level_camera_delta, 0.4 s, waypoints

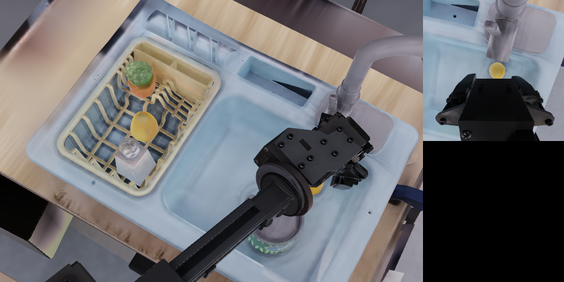R 114 640 228, 3 98 18, 96 2 -29, 50. Camera 740, 0 93 38, 100 0 0

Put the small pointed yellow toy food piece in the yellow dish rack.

R505525498502499498500
